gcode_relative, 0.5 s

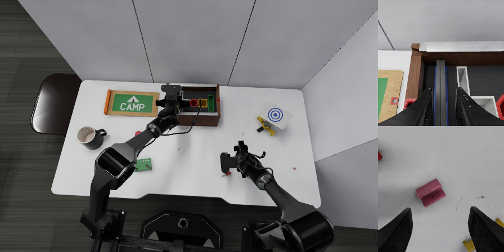R 292 -221 92, 38 -7 -92, 92 17 36, 55. L 532 81 143, 76 3 -65, 3 -100 0, 22. Camera 52 -18 996, 37 3 -93, 7 -100 0

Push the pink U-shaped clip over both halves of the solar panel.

T1 G91 G1 X3.1 Y5.5 Z-17.9 A-19.9 B10.5 C11.4 S60.3
T2 G91 G1 X-3.6 Y1.5 Z16.2 A0.0 B0.0 C0.0 S22.4
